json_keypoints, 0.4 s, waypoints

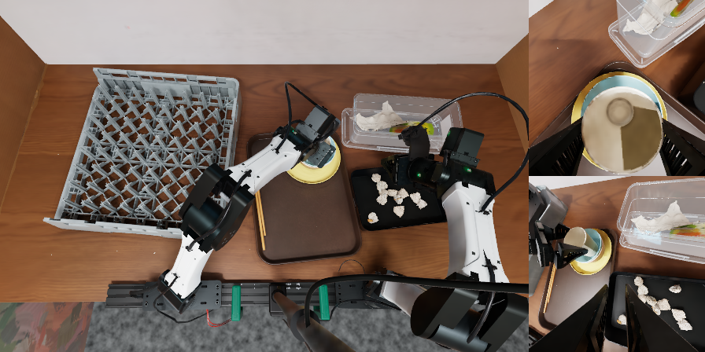R 313 -282 175, 53 32 -78, 21 -95 -25, 21. L 404 -115 90, 40 -36 -84, -67 -74 0, 74. Camera 10 45 900, 35 -1 -94, -1 -100 1
{"right": {"points": [249.5, -320.4, 269.2, 309.0, -262.5, 180.2, 317.7, -300.9, 170.3]}, "left": {"points": [356.1, -71.7, 190.7, 372.3, -150.0, 89.7, 435.4, -80.5, 89.5]}}

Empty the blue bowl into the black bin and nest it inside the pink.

{"right": {"points": [250.4, -319.9, 270.4, 309.8, -261.7, 181.5, 318.6, -300.8, 171.4]}, "left": {"points": [356.8, -71.1, 189.9, 366.7, -155.4, 88.4, 441.4, -73.0, 88.2]}}
